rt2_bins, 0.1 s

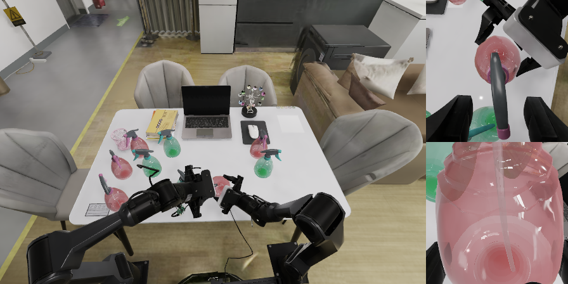R 289 -57 103, 71 59 -38, 68 -45 58, 81. L 213 21 241, 48 -40 -78, -88 -16 -45, 42. Camera -115 0 864, 66 -3 -75, -5 -100 0

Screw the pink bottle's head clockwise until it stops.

0 129 120 127 134 133 116 67 129 132 129 123 124 131 114
